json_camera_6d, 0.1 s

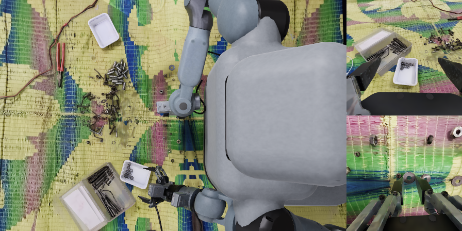R 29 -26 1326, 0 6 100, -9 -99 6, 23. L -120 245 1123, -79 -11 60, 18 -98 6, 101. Camera 1358, 0 -6 -100
{"right": {"position": [0.029, -0.026, 1.326], "rotation": [-0.996, 0.090, -0.006, -0.090, -0.994, 0.055], "gripper": 0.023}, "left": {"position": [-0.120, 0.245, 1.123], "rotation": [-0.580, -0.155, -0.800, 0.179, -0.982, 0.061], "gripper": 0.101}}

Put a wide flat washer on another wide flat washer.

{"right": {"position": [0.033, -0.058, 1.325], "rotation": [-0.996, 0.088, -0.007, -0.089, -0.995, 0.051], "gripper": 0.018}, "left": {"position": [-0.120, 0.245, 1.123], "rotation": [-0.580, -0.155, -0.800, 0.179, -0.982, 0.061], "gripper": 0.101}}
